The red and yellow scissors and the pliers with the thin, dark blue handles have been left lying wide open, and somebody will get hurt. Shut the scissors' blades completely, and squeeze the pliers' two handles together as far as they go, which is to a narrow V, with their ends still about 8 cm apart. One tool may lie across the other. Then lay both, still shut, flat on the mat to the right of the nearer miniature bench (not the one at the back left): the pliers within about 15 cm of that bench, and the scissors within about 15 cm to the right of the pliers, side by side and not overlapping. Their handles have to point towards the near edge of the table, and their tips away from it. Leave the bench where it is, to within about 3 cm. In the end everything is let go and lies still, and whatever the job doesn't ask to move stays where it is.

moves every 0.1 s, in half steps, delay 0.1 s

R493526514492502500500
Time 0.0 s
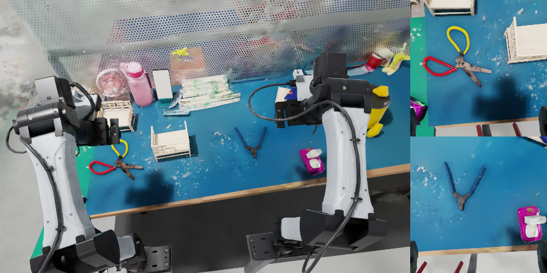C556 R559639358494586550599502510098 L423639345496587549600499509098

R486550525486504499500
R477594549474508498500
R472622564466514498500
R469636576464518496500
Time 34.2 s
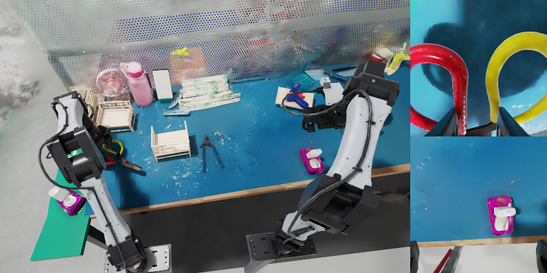C556 R582649359495591541599501511096 L401700368521597485554501584000

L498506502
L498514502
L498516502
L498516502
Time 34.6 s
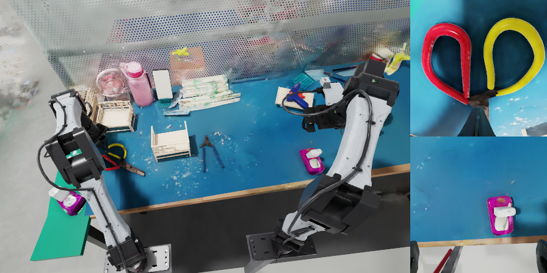C556 R582649359495591541599501511096 L401698368521597486554500584000

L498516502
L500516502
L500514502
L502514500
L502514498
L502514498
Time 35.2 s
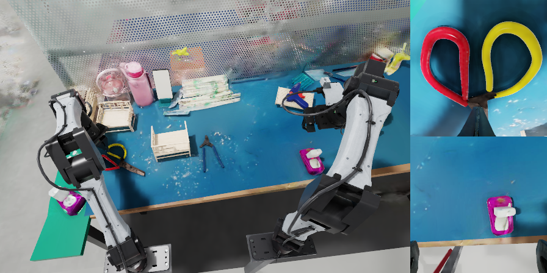C556 R582649359495591541599501511096 L401699369520597487554500584000

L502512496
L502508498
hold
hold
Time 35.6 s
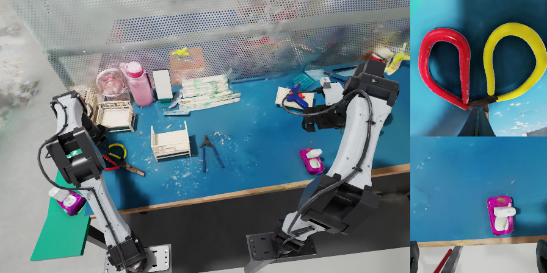C556 R582649359495591541599501511096 L401700368521597486554501584000

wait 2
L502504498502498504540
L504508496504498506540
L504508496505496508540
L502494504511496513520
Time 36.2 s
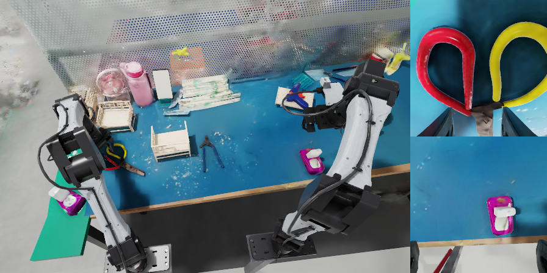C556 R582649359495591541599501511096 L402705366522596483554503584043

L501480512517494517512
L499474514519494519500
L499476516519494519500
L497480516519494519500
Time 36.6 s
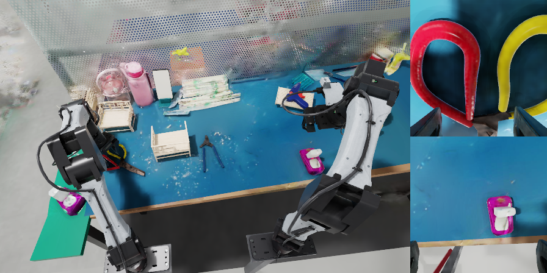C556 R582649359495591541599501511096 L403708365517597484552504585058

L497484514517494517500
L495484514517494515500
L493484518515494513500
L493484518515496513500
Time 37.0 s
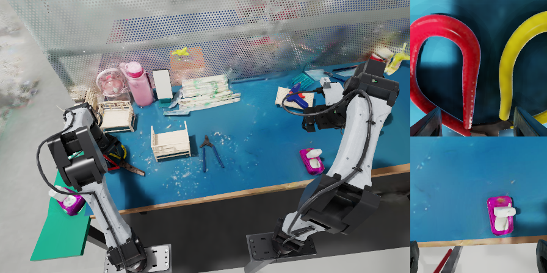C556 R582649359495591541599501511096 L404710364513598486551505586058

L493484516513496511500
L495488514511498509500
L500500500500500500500
L500500500
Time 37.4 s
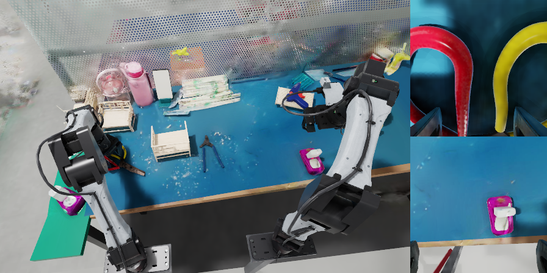C556 R582649359495591541599501511096 L404712365511599489550504586058

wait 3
L500496500
hold
hold
L500496500500500500460
L500496500500500500460
L500496500500500500461
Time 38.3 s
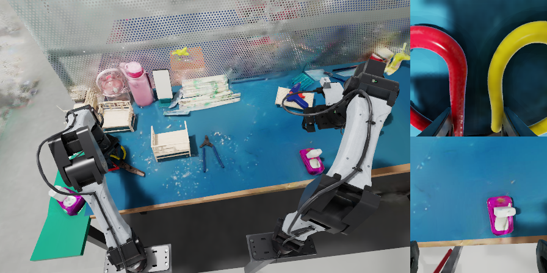C556 R582649359495591541599501511096 L404712365511599489550504586038

L500496502502500500464
L500496502502500500463
L500496502502500500463
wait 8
L500490502
L500484502
L500470502
L500456500
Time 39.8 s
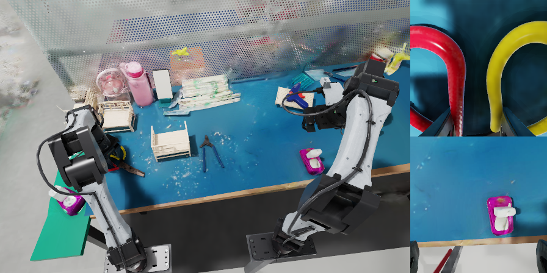C556 R582649359495591541599501511096 L404712365511599489550504586037

L500442500
L502434498
L502444496
L502458494
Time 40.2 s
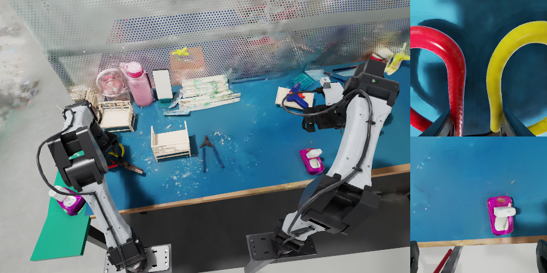C556 R582649359495591541599501511096 L403707366511599489550504586037

L504468492
L502470494
L502472496
L500472498
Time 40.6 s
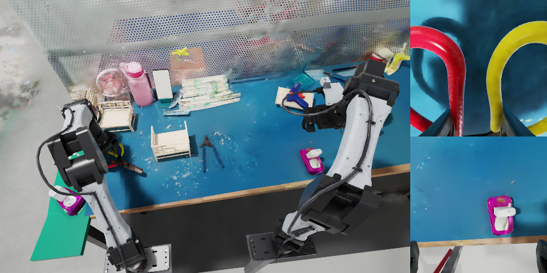C556 R582649359495591541599501511097 L404706365512598487550505586037

L500474500
L500480500
L500490502
hold
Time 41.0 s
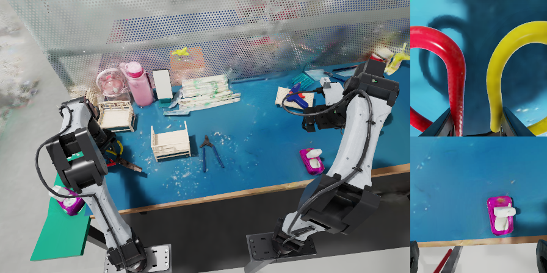C556 R582649359495591541599501511097 L404702365511599489550504586037

hold
L500504500
L500504500
L500504500
L500504500
L500504500
L500504500
L500504500
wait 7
L505502490498518500490
L511498481498536500490
L520494465498566500490
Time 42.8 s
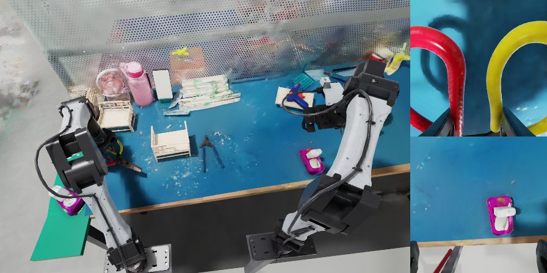C556 R582649359495591541599501511097 L404703365511599488555504584037

L525484455500590502490
L527472454504606504490
L523470455506614504490
L521474455506618504490
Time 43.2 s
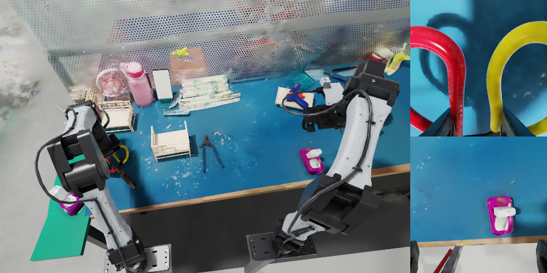C556 R582649359495591541599501511097 L410701357507598484586503551037

L519480455504620504490
L519484457502620504490
L521484459502620504490
L524484461502620504490
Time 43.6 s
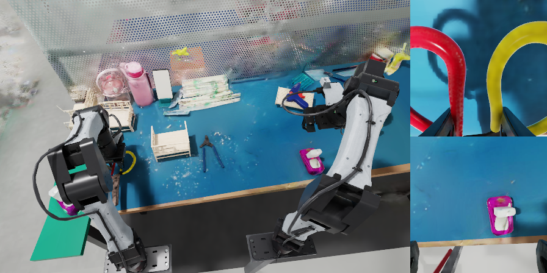C556 R582649359495591541599501511097 L415699349499599484600501504037

L528486462502620504490
L534488464504620504490
L540492466504620504490
L556496471502620504490
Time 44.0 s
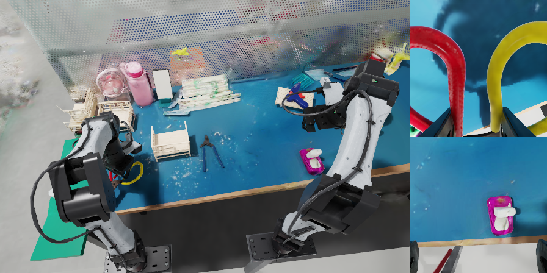C556 R582649359495591541599501511097 L421697341492599488586501448037

L570498476502620504490
L597504490502606502490
L616506499502590502490
L629508516504564502490
